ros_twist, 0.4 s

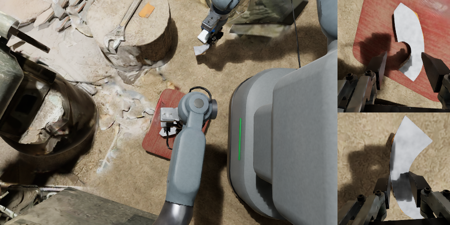R 156 -418 82, 4 17 -98, 81 -58 -7, 27. L 277 -31 161, 13 17 -98, 8 -98 -16, 49. Camera 301 -15 1058, 2 -9 -100, -100 -5 -1

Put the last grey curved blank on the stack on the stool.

right_twist: {linear: {x: 0.047, y: 0.153, z: 0.095}, angular: {x: 0.49, y: -0.25, z: 1.30}}
right_gripper: {position: 0.000}
left_twist: {linear: {x: 0.073, y: 0.090, z: 0.091}, angular: {x: 0.30, y: -0.23, z: 0.13}}
left_gripper: {position: 0.050}
